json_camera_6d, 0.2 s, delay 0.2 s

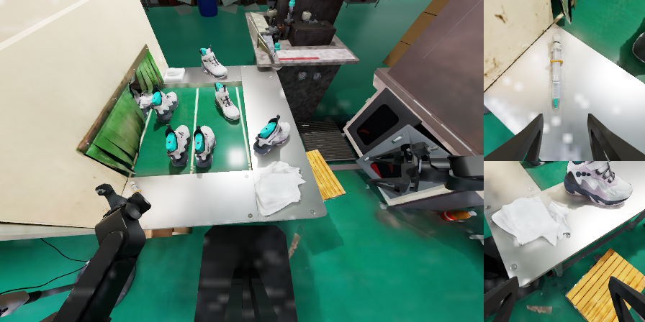R 435 29 449, -67 0 74, 48 -76 43, 92. L -386 152 494, -44 -3 90, 73 -59 34, 45. Base. Camera 616, 0 -49 -87
{"right": {"position": [0.435, 0.029, 0.449], "rotation": [-0.565, -0.647, -0.512, 0.480, -0.762, 0.435], "gripper": 0.092}, "left": {"position": [-0.386, 0.152, 0.494], "rotation": [-0.519, -0.807, -0.282, 0.734, -0.590, 0.335], "gripper": 0.045}, "base": [0.000, 0.000, 0.000]}

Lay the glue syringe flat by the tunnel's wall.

{"right": {"position": [0.435, 0.029, 0.449], "rotation": [-0.564, -0.646, -0.513, 0.479, -0.763, 0.434], "gripper": 0.093}, "left": {"position": [-0.383, 0.154, 0.492], "rotation": [-0.516, -0.809, -0.282, 0.737, -0.587, 0.335], "gripper": 0.045}, "base": [0.000, 0.000, 0.000]}
